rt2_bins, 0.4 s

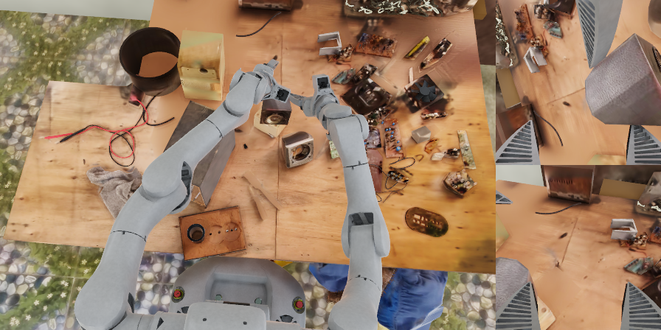R 785 -186 185, 68 15 -72, 25 -97 4, 118. L 801 -44 219, 59 -14 -80, -73 32 -60, 120. Camera 31 -29 1407, 36 2 -93, 8 -100 1

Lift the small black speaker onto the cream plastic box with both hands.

0 128 125 128 128 128 128 0 128 133 127 128 128 128 1
